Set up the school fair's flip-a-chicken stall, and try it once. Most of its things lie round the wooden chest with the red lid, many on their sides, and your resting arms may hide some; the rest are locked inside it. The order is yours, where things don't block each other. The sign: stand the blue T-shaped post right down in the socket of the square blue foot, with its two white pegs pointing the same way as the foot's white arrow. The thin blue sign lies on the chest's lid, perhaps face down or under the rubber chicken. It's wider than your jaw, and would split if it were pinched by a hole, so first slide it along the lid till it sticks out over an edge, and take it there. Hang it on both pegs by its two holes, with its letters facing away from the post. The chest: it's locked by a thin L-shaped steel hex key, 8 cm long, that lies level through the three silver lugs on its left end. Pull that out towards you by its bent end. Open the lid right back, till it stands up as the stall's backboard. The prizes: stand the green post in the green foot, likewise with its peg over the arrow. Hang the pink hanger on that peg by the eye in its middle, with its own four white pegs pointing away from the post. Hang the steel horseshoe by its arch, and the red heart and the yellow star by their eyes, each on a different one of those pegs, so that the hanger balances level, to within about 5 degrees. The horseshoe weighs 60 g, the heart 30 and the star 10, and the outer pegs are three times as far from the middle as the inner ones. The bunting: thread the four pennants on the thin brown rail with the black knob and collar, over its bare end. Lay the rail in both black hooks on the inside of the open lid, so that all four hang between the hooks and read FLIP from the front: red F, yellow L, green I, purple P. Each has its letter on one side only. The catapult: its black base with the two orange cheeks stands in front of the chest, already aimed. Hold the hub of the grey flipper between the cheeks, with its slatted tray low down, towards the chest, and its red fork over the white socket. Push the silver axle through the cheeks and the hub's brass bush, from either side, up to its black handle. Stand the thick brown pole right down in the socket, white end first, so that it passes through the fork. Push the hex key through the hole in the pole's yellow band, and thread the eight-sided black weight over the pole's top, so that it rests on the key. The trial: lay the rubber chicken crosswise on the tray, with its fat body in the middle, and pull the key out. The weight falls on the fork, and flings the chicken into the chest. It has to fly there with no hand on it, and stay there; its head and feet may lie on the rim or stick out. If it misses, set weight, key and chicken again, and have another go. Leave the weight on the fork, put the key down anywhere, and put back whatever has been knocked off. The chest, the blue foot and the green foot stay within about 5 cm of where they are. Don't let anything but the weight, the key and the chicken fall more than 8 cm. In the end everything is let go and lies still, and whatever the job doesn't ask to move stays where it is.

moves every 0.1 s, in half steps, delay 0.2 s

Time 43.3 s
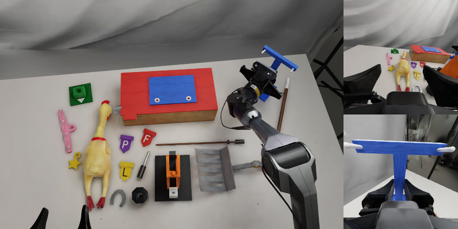C565 R590696384566524571573501432022 L433679269498519598599489504100

R502506500
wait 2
R500504500
R498508502
R498510502
R498508502
